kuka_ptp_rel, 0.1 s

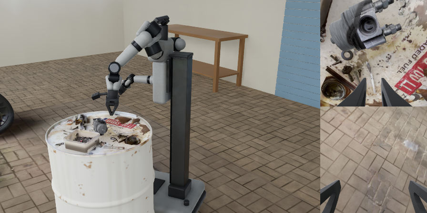R joints 6 15 1 -97 -1 41 1, 579 -295 -87, 71 -17 -68, -1 -97 24, 89. L joints -65 122 -93 -101 87 41 -12, 96 552 123, 9 5 -99, 48 -88 0, 18. Torso joints 680. Base. Camera -841 2036 794, 38 -86 -34, -92 -40 0

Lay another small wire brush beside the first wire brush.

R: GRIP(88.9)
L: PTP_REL {A1 0.00, A2 -1.49, A3 1.48, A4 1.12, A5 -1.46, A6 0.50, A7 -1.66}
L: GRIP(19.6)
